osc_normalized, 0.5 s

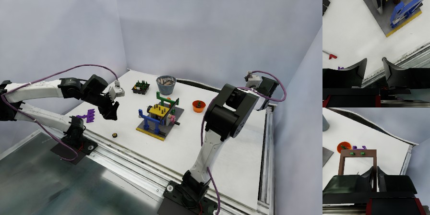R 503 -381 161, 81 36 -46, 43 -90 5, 11. L 168 186 120, 59 -31 -74, -56 -82 -10, 55. Camera -290 -340 692, 68 37 -63, 47 -88 -1

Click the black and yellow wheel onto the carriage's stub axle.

[-0.269, 0.276, 0.208, -0.109, -0.017, 0.050, 1.00, -0.090, -0.015, -0.043, 0.172, 0.185, -0.220, -0.27]
